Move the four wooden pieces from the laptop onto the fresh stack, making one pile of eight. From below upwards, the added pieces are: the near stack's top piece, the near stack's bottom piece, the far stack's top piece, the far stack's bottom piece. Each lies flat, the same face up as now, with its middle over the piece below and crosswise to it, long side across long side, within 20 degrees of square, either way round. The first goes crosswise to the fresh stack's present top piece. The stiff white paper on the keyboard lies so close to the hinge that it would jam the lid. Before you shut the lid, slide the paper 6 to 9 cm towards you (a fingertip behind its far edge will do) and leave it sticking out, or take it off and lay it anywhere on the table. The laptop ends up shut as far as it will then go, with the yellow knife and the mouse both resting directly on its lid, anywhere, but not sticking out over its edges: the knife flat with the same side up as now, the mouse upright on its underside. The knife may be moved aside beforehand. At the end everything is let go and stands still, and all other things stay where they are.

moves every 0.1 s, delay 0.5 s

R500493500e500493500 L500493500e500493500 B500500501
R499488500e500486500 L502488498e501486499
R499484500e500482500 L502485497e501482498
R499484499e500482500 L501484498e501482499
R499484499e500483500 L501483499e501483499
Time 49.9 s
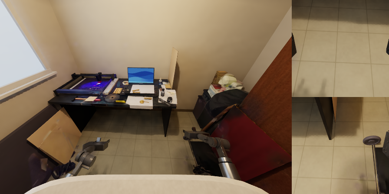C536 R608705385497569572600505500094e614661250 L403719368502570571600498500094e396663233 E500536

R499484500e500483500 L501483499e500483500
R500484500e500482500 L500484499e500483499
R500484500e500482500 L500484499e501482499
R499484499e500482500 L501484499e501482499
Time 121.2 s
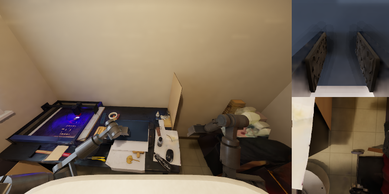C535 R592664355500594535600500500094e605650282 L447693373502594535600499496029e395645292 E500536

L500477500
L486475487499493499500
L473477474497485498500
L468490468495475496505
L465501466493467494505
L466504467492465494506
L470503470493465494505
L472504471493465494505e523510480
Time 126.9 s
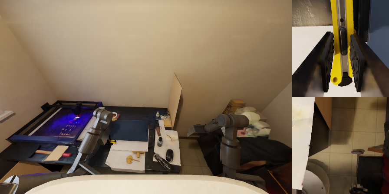C535 R592664355500594535600500500094e605650282 L428686356500600499510501600015e416644291 E500536

L510516515
L505516506
L501513501e487501503
L500507500e487501503
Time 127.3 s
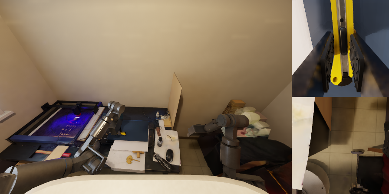C535 R592664355500594535600500500094e605650282 L444686374501600499511501599015e421632304 E500536

hold
hold
hold
L500500500
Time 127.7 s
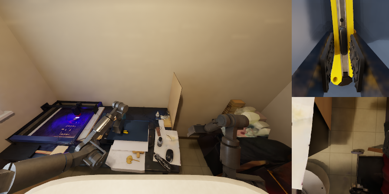C535 R592664355500594535600500500094e605650282 L447692380501600500511500599015e421627309 E500536

L500502500
L500503500
Le489499504
L500501500e486498505
L499502501
L500500500
L500500500
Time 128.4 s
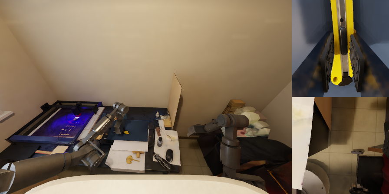C535 R592664355500594535600500500094e605650282 L448694380501600500511500599015e418627310 E500536

hold
hold
R490502495500501500500 L500500500500500500526
R480505490500502499500 L500500500500500500526
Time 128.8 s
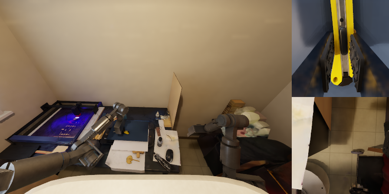C535 R592664355500594535600500500094e604650282 L448694381501600500511500599015e415627311 E500536

R466509482501504499495 L500489500500500500510
R456511476503507500495 L500479500e492493507
R449513473503509500494 L496466498e487492509
R446514471503510499495 L490456496
R448512473503509499494 L472465486
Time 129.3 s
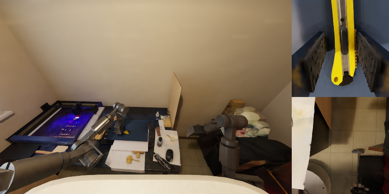C535 R589664354500594535600500499094e602651281 L448694381501600500511500599035e415627311 E500536

R452511475503507500495 L456477477
R460510478502505500500e481502477 L449487472
R467509482501504499500e487500486 L448492471
R475506487501503499500 L451493473
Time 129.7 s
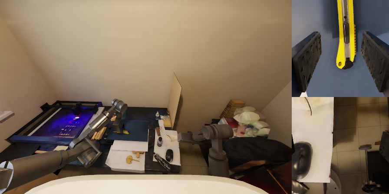C535 R571670343506592538599499486087e588655270 L446683379501600500511500599040e411625313 E500536

R481504490 L456494476
R490502494 L462495480
R497500498e508501506 L468495482
Re511501510 L475496486
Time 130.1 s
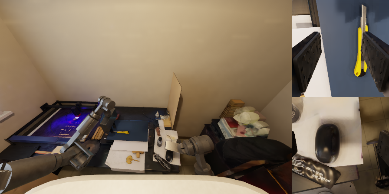C535 R552674333511591541597500475082e576657258 L428673370501600500511500599040e399630309 E500536

L480497490
L490498495
L498500498
hold
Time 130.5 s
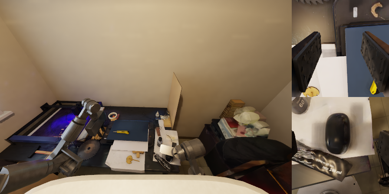C535 R545676330512590541596500473082e573656255 L410671360501600500511500599040e387635302 E500536

hold
hold
R500509501
R500519503501501500500
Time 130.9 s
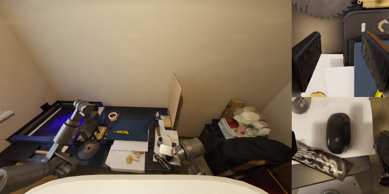C535 R545675330512590542596500473082e575657257 L403670356501600500510500599040e382636299 E500536

R501530504
R501538506
R502538508499501500500e517504494
R503535510e515503498
R504528511
R503523509
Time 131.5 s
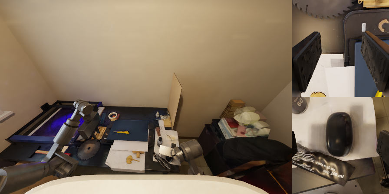C535 R545681331512590542596500473082e577658254 L403670356501600500510500599040e382636299 E500536

R503516507500500500504
R502511505
R501506502
hold
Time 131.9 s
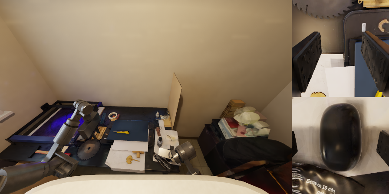C535 R546696335513590542596500472082e582659251 L403670356501600500510500599040e382636299 E500536

hold
hold
R500500500500500500466
R500499501500500500466
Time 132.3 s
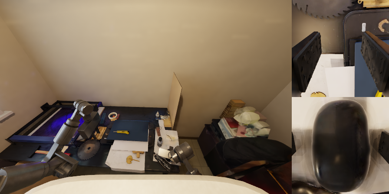C535 R547703338513590542596500472085e585660251 L403670356501600500510500599040e382636299 E500536

R500499501500500500485
R500500500500500500493
R500500500500500500493
R500500500500500500493
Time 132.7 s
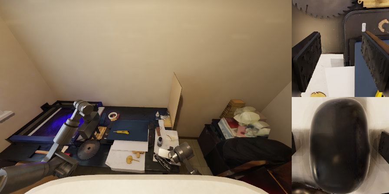C535 R547704338513590541596499472076e585660251 L403670356501600500510500599040e382636299 E500536

R500489500
R500478500
R500464501
R499453501
R493446505500497500490
R488444509500494501490
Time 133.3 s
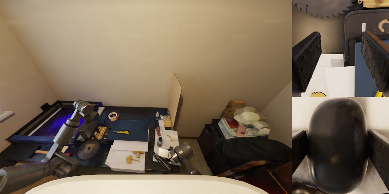C535 R547703337513590541596499472059e584660252 L403670356501600500510500599040e382636299 E500536

R472461521500488501490
R458479531499483501490
R452491534499480501490e492482539
R450498536499478501490e497482538
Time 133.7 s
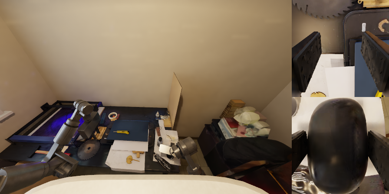C535 R546687337513590541596499473059e580657258 L403670356501600500510500599040e382636299 E500536

R451501536499476501490
R451500535499476501490
R451500535498478501490
R451501536498479501490e491469538
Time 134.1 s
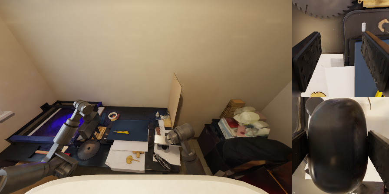C535 R533673347503591541600500493058e573651274 L403670356501600500510500599040e382636299 E500536

R452503534499482501490e490468535
R455505533500486501490
R467517523500493501490
R479527516
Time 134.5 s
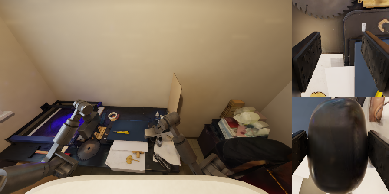C535 R511674362488592537596501529058e570642289 L403670356501600500510500599040e382636299 E500536

R490529507
R497527501
R500521499
R501515499e505502501
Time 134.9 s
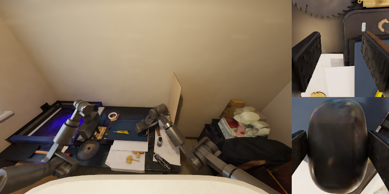C535 R491677376478592532586503551058e564630301 L403670356501600500510500599040e382636299 E500536

R500507500e505499503
hold
hold
hold
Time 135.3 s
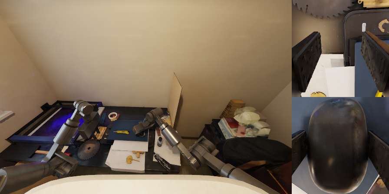C535 R487689379477592531585503552058e561629301 L403670356501600500510500599040e382636299 E500536

hold
R500501500
R500502500
R500503500
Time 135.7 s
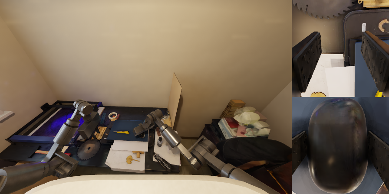C535 R487692379477592531585503552058e562629301 L403670356501600500510500599040e382636299 E500536

R500503500
R500503500
R500503500
R500503500
R500503500e504498504
R500500500
R500500500
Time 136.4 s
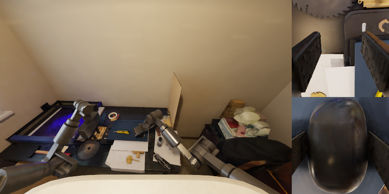C535 R487692379477592532585503552058e562629301 L403670356501600500510500599040e382636299 E500536

hold
R500500499
R501499499
R501498500
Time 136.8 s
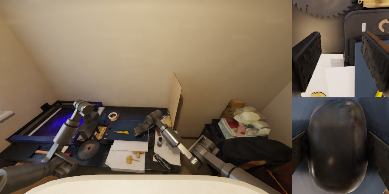C535 R486693379476592532585503553058e563629302 L403670356501600500510500599040e382636299 E500536

hold
hold
hold
R500500500500500500524
R500500500500500500524
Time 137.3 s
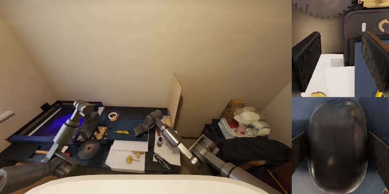C535 R487693379477592532585503552058e563629302 L403670356501600500510500599040e382636299 E500536

R499499500500500500510
hold
hold
hold
R503490497
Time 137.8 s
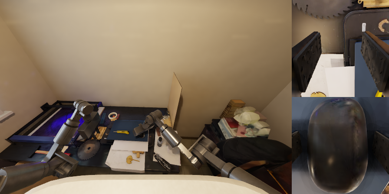C535 R487693379477592532585503552077e563629302 L403670356501600500510500599040e382636299 E500536

R505480493
R511468489
R517458486
R527462487
R535467489
R535476492
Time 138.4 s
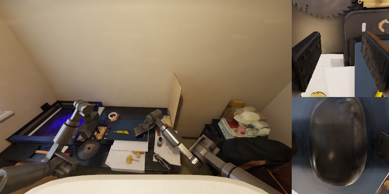C535 R488690378477592531585503552082e564630302 L403670356501600500510500599040e382636299 E500536

R532482494
R526486496
R520488497
R510494498
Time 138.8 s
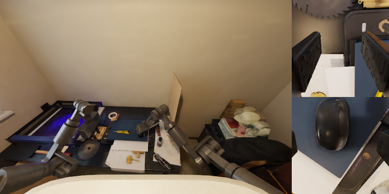C535 R497674372477592532585503552082e571632303 L403670356501600500510500599040e382636299 E500536

R503499500
hold
hold
hold
